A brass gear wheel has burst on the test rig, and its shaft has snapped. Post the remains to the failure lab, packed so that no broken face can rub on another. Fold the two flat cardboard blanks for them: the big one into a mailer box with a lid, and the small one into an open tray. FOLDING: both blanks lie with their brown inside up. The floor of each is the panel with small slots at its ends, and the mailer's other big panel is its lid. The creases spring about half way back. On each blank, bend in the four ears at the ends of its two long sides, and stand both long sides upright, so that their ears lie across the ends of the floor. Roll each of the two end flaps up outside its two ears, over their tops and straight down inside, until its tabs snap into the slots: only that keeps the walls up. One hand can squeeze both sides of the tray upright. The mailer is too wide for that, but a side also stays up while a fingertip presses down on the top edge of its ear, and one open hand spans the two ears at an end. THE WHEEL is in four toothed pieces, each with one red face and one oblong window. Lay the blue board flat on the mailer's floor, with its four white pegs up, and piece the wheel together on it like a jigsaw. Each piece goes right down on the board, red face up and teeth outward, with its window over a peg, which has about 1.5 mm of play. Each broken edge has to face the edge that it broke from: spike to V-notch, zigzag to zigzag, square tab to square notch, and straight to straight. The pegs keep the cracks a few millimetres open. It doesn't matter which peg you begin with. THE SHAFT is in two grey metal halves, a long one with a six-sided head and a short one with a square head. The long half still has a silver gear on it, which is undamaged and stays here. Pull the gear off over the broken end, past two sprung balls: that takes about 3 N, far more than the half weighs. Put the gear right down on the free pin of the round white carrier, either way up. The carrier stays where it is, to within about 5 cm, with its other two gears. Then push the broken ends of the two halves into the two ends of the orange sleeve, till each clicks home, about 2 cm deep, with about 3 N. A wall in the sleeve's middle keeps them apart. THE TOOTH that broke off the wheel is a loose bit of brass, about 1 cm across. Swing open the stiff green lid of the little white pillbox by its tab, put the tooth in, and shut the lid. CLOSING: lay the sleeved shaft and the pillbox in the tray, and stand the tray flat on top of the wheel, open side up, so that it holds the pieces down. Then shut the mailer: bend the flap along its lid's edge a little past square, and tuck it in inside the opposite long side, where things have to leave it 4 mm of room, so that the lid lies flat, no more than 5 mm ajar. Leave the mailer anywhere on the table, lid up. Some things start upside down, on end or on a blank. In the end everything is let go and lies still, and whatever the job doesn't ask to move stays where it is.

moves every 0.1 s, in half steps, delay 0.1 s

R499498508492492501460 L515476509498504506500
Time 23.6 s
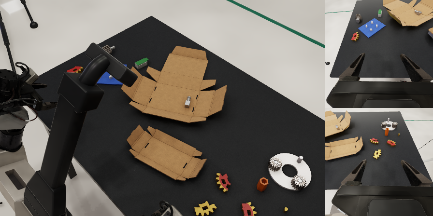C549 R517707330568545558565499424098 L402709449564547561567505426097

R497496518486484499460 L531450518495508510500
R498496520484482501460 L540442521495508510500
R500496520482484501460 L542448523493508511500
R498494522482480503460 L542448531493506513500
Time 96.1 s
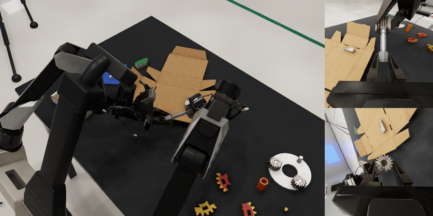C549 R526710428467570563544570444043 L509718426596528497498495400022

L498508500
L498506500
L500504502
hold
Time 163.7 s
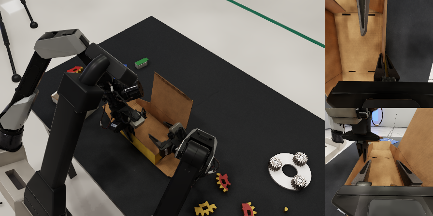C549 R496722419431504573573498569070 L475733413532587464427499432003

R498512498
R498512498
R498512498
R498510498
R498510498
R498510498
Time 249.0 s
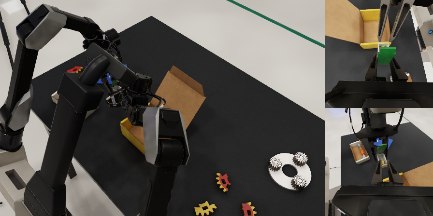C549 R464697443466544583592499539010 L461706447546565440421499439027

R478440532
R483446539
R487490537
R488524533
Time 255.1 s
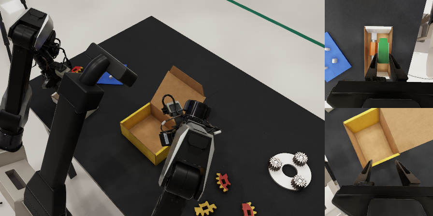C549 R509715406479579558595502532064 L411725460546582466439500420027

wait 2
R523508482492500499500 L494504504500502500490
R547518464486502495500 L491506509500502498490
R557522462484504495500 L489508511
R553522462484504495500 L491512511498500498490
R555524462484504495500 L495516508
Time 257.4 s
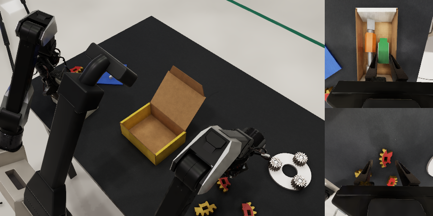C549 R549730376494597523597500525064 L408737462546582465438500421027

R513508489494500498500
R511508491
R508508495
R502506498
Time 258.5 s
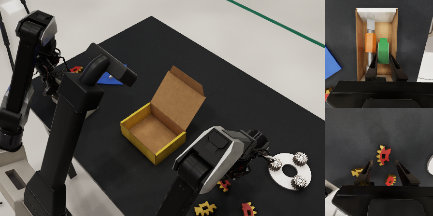C549 R551731374495598520597500525064 L408737462546581464438500421027

hold
L500500500500500500514
L500500500500500500507
hold
hold
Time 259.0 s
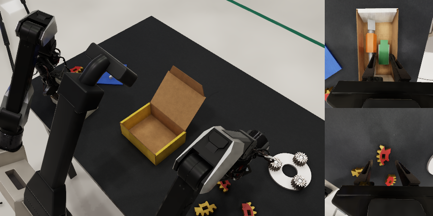C549 R551731374495598520597500525064 L408737462546581465438501421035

hold
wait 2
L500484500
L498468502
L498440506
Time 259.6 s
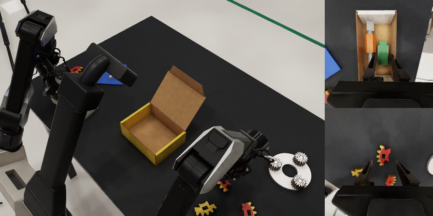C549 R551731374495598520597500525064 L408736461546581463439499421034

L501422508
L514448525505488508500
L525484542503476518500
L530500546503476518500
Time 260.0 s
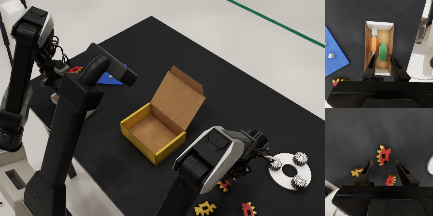C549 R551731374495598520597500525064 L409725462546581464443496418034

L531502544503476516500
L531500544503474516500
L531500544505474516500
L532500546505472514500
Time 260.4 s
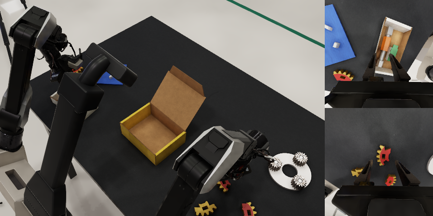C549 R551731374495598520597500525064 L415727471539588473466487407034

L534500546505472514500
L532502546503472514500
L533502544503472512500
L531504544503470512500
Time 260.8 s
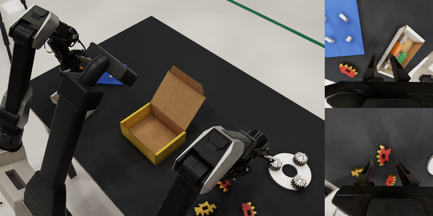C549 R551731374495598520597500525064 L420727478535592482487486402034

L531504544505470512500
L532504546505470510500
L533504544505470510500
L531506544505468510500
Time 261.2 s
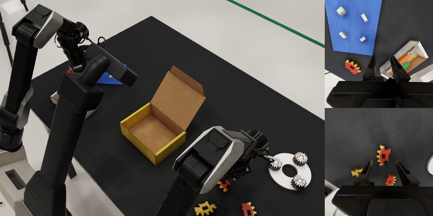C549 R551731374495598520597500525064 L425728486529595491512487402034

L533506544505468508500
L531506544505468508500
L531506544505468508500
L529506540504472506500
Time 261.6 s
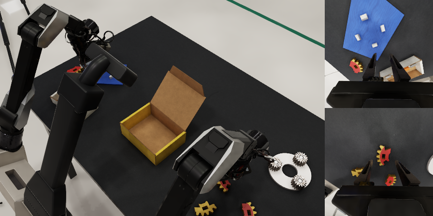C549 R551731374495598520597500525064 L431728495523597501537492408034

L527506534504476504500
L520504527502480504500
L511504515502490504500
L509504515502492502500
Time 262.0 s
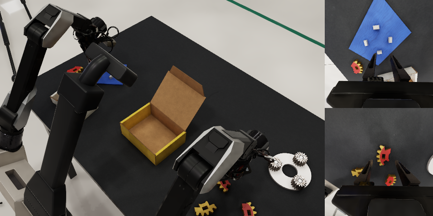C549 R551731374495598520597500525064 L436729502519598508555496417034

L511502515502490502500
L511502515502490502500
L511502513502490502500
L509502515502490502500
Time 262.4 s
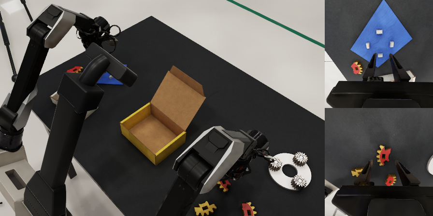C549 R551731374495598520597500525064 L438730504517598510561498421034

L509502515502490502500
L507502512502492502500
L504502506
hold
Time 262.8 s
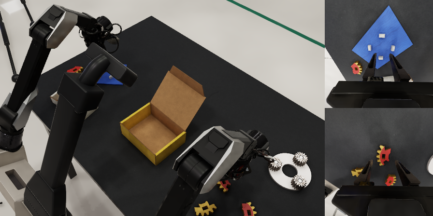C549 R551731374495598520597500525064 L439730506515598513566500425034

hold
hold
hold
hold
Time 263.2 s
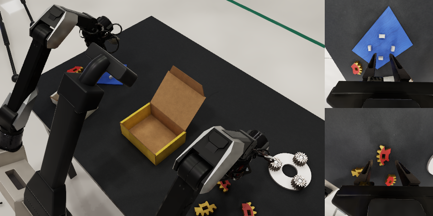C549 R551731374495598520597500525064 L439730506515598513566500425034

hold
L500500500500500500540
L500500500500500500540
L500500500500500500540
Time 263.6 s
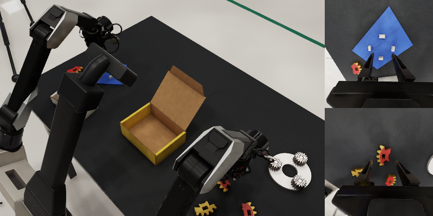C549 R551731374495598520597500525064 L439730506515598513566500425057

L500500500500500500531
L500500500500500500518
L500500500500500500506
hold
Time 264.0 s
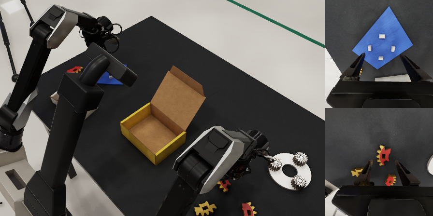C549 R551731374495598520597500525064 L439730506515598513566500425096

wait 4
L500508502
L500518504
L500526504
L500528500
L498520498
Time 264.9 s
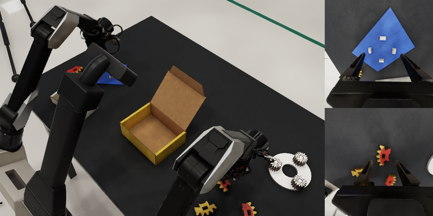C549 R551731374495598520597500525064 L440732507515598513566500425097

L500516500
L500516502
L500518500
L500518498
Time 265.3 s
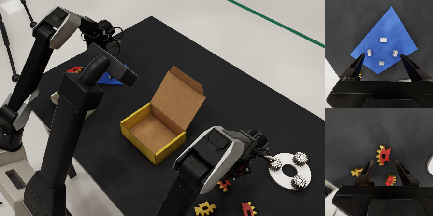C549 R551731374495598520597500525064 L440735508515598513566500425097

L500518498
L500518500
L498514500
L498508498
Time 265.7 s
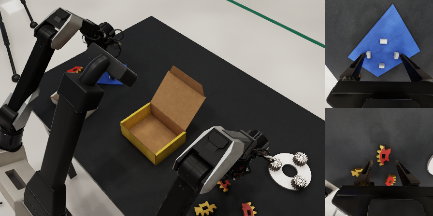C549 R551731374495598520597500525064 L440738508515598513566500425097

L498504498
hold
hold
hold
L500502498500500500463
